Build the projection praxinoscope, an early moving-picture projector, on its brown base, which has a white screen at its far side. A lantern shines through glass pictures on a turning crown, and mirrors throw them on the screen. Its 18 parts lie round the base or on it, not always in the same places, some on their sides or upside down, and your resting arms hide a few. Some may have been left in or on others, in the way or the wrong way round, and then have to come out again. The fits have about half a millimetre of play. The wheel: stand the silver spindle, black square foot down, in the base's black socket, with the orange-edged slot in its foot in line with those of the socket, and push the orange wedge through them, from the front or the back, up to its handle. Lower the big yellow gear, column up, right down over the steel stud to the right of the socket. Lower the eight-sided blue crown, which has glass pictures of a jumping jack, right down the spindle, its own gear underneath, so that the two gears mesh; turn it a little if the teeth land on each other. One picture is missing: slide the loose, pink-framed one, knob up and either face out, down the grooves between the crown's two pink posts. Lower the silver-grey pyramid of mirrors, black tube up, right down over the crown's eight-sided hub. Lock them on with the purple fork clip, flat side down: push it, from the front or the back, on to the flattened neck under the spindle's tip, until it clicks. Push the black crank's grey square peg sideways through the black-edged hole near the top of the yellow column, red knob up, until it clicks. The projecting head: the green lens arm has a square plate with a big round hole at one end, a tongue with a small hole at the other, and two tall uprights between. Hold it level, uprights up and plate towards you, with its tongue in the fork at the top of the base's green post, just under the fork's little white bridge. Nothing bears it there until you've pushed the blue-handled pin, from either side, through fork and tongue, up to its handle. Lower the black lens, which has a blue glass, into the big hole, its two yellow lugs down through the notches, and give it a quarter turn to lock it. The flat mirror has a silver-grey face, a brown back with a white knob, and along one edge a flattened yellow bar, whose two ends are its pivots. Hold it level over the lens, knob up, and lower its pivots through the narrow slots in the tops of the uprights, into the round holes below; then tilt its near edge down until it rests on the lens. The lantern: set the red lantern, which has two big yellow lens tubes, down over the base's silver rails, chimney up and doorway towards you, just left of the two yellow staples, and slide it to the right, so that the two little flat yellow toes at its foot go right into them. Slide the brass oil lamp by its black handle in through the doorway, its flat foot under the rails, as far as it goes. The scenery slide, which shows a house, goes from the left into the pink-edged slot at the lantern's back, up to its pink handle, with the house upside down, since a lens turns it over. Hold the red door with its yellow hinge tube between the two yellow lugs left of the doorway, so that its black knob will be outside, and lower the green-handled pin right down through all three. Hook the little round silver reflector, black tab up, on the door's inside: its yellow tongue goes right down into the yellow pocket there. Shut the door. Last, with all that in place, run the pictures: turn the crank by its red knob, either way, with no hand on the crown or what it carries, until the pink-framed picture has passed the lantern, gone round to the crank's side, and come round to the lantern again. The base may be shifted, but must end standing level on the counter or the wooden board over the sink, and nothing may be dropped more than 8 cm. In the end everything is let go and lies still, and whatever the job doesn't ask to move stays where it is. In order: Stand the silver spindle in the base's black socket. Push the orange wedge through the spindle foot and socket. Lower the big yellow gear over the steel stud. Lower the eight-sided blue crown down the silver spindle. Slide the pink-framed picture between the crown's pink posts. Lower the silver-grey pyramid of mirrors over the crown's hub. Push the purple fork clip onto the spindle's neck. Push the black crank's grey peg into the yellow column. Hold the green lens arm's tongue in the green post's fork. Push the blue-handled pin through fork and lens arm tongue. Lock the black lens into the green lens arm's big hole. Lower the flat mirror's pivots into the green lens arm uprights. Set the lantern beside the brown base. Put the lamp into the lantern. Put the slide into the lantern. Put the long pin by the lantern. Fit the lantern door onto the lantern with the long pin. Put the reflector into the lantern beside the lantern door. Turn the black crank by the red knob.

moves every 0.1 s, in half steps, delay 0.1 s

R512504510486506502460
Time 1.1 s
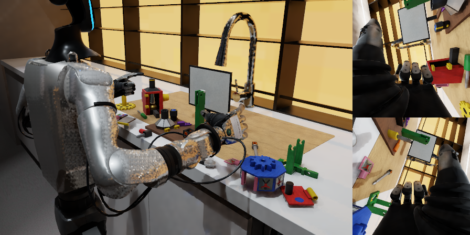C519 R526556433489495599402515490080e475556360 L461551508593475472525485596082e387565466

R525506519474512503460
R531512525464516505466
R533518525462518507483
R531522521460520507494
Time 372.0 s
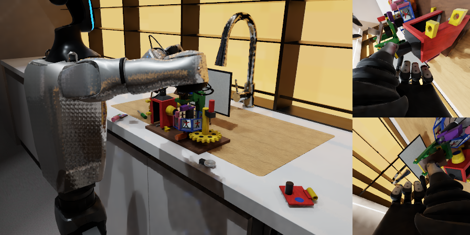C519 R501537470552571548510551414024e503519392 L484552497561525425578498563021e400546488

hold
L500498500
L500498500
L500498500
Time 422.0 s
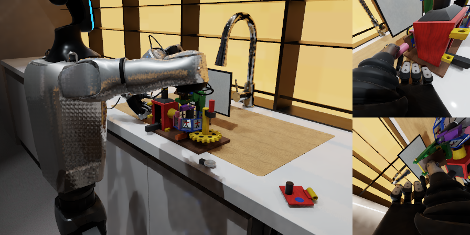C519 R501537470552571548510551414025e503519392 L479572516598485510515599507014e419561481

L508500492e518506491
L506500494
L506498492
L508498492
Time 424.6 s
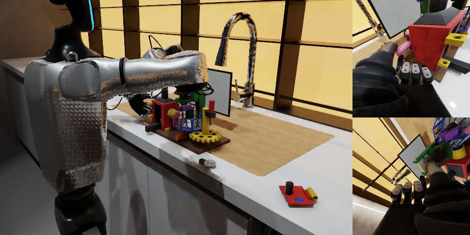C519 R501537470552571548510551414025e503519392 L481572514598485510515599506023e422562479

L485500521
L487500518
L487500520
L488500514
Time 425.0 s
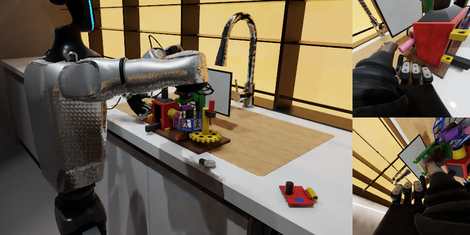C519 R501537470552571548510551414025e503519392 L479572517598485510515599506023e420560481

L492500510
L494500506
L494500506
L494498506
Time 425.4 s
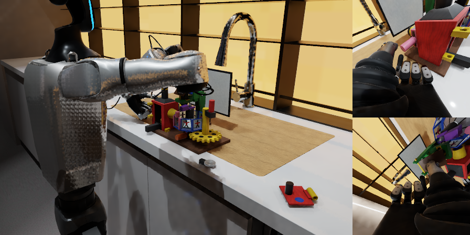C519 R501537470552571548510551414025e503519392 L479573517598485510515599506023e420560482

L494498506
L496500504
L498500504
hold
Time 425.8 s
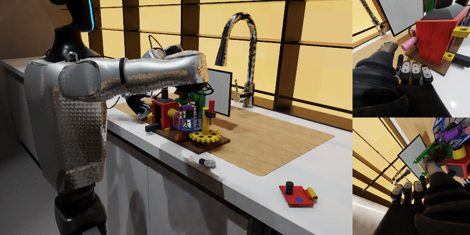C519 R501537470552571548510551414025e503519392 L478573518598485510514599507023e420559482

hold
hold
hold
R512500488506508512500 L494492504512510502500
R523502477515518524500 L486486506524522503500
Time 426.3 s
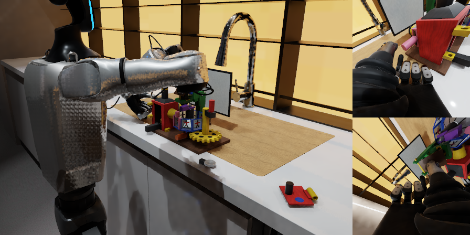C519 R502537469551571548509551415025e503520391 L478572519598484510515599508023e419558483

R531502467519524531500 L486492502526524507500
R533500465523526531500 L492500496520522507500
R539502461523528529500 L496502496516518505500
R541506459523528529500 L494498500516516505500
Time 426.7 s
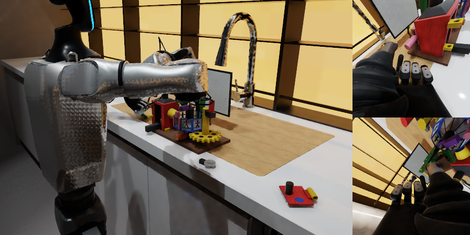C519 R508539463545575549485560422025e503523387 L476570520599487494514597521023e415554486

R544510454525528527500 L494500500516516505500e476474515
R544512452525528527500 L494498502518514503500e476474513
R546516448525528527500 L496498502518516503500
R546516446525528525500 L500498498516516501500
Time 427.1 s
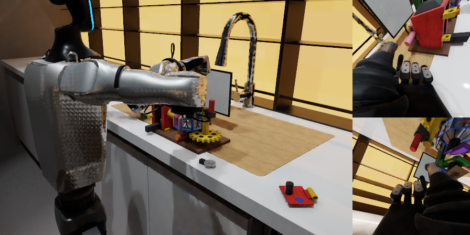C519 R515542455542575551463565433025e502528381 L474569521598490486513595529023e412550488

R544520444525528525500e478542451 L492502504522518505500
R544520444527526523500e472544451 L490500506528522505500
R531506463520518513500 L494498506524518505500
R525498473516512507500 L494502506524520505500
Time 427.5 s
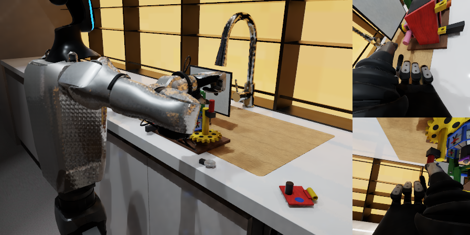C519 R523549444538575554440564452025e497535372 L473568521596496471515590541023e410546490

R523504471514510508500 L492502508528524505500
R525518461512512512500 L488502512536526507500
R527512463514512512500 L488504510536528507500
R527512463514510512500 L490504508536530507500
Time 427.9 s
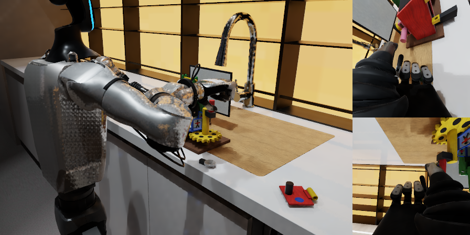C519 R527552438538574556433563461025e494538367 L472568522591504459520584551024e409543491

R527514459514510514500 L490502510536530507500
R527514459514508514500 L488504512538528507500
R527512459514508514500 L488506512538528507500
R528518453515508516500 L490504510534524505500
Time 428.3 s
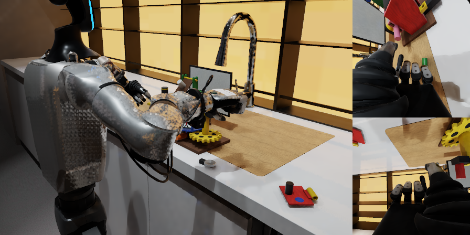C519 R532557430535574558425559471025e488539360 L471569522581517444527573563024e408541491

R530522445515508520500 L492502510528520503500
R534522439515508522500 L492500510526518503500
R525508461512504514500 L494500510518512501500
R525508461512504514500 L494498510518510501500
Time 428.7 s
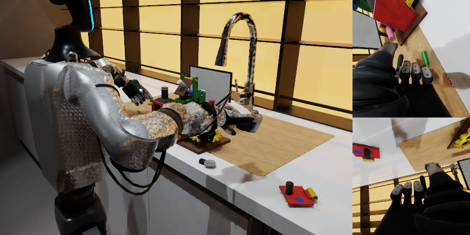C519 R537562419530574561416550480025e481540355 L470570523572529437535563569024e408541491

R526518451511504520500 L494498512520512501500
R532528435511506526500 L494498510524516503500
R523516457509504518500 L494498510518512503500
R519512463509504516500 L494498510522514503500
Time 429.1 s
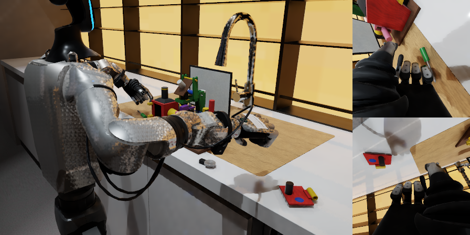C519 R542566410524573564410542486026e478540353 L470570523566536434541556572024e408540491

R521518459509504518500 L492500512528520503500
R526522447511506520500 L490502512536526505500
R526524445511508520500 L490502512538528505500
R528522447513508518500 L490500510538528505500
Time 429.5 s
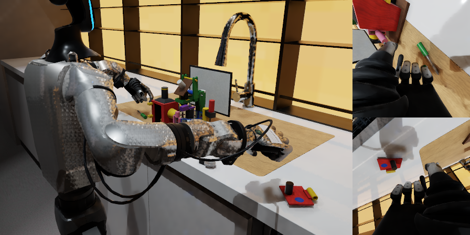C519 R546570402519572567406533491026e478541353 L469571523556549433549546574024e407540491

R530522451515508516500 L490500510538528505500
R530524451515510516500 L492500510538528505500
R526530449515510518500 L492502510536528505500
R522528455515508516500 L492502512538528505500
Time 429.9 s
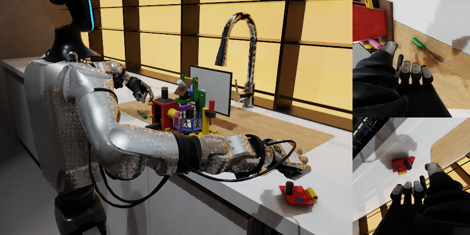C519 R552573394517568571403525499026e479543354 L468572523541565436562532572024e407540491

R521524461512508512500 L492502510538528505500
R517522467510506508500 L492502508536526503500
R513520472510506508500 L494502510532522503500
R509516476508504506500 L496500510524518501500
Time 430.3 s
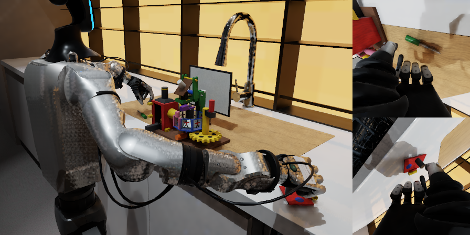C519 R556577388517564575402520506026e482546358 L466573524528579445573520565024e407539491

R504508486 L494504508526520503500
R498504494 L496506506530524503500
R496502500 L496508504536526503500
L494510506536526503500
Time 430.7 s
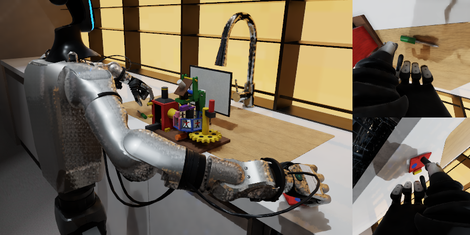C519 R558579385518562576402518508026e483547359 L466575524518587455582512557024e407539491

L496510504534526503500
L496512502532526505500
L496508506524518503500
L498502506514510500500
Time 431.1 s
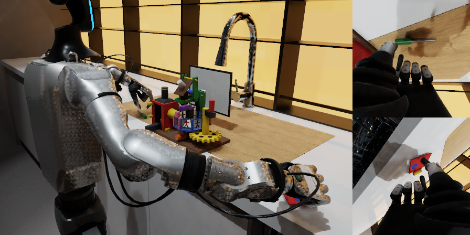C519 R557579385517562576402517508026e483547359 L465578523509595470590505544024e407539491

L500496506506502498500
L502494506
L502494506
L500494508
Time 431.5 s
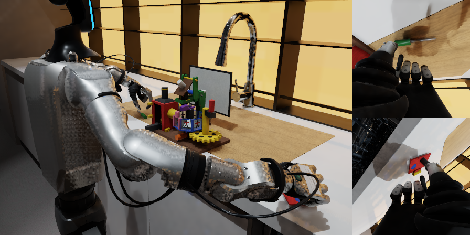C519 R557579385517562577402517508026e483547359 L464578523507596474591505541024e407538491

L502494506
L502496504
hold
hold
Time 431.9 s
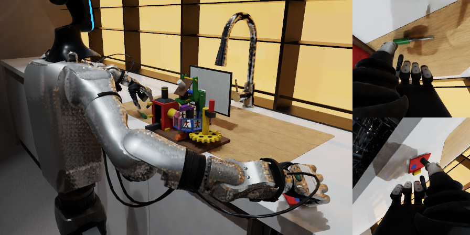C519 R557579385517562577402517508026e483547359 L465577524508596474591503542024e407539491

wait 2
L500516498
L500528498
L498524500
L498522498
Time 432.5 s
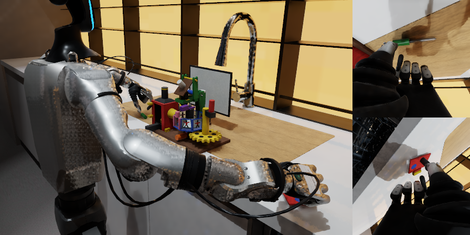C519 R557579385517562577402517508026e483547359 L465580524509596474591502542024e407540491

L500522494
L500520494
L500518494
L500518494
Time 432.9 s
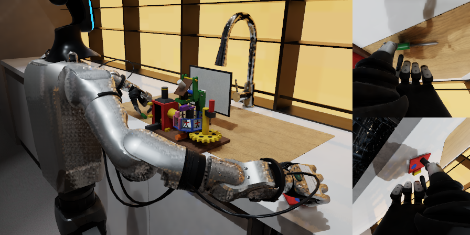C519 R557579385517562577402517508026e483547359 L465583523509596474591503542024e407541491

L500516496
L502514496
L500516496
L498514496
